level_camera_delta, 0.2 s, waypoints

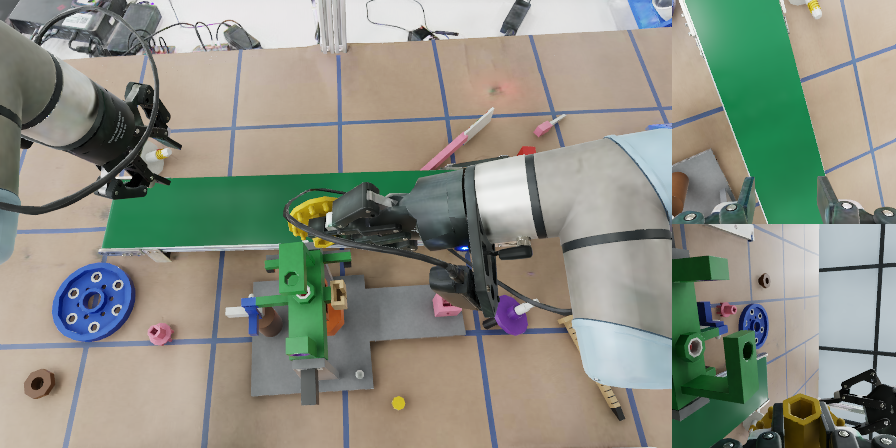R -33 444 188, -89 45 5, -45 -89 -1, 25. L -251 483 310, 13 96 25, 27 -28 92, 46. Camera 807, -4 91 41, 100 5 0

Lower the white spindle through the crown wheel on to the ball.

R515517494453522502475 L449569570490487514501
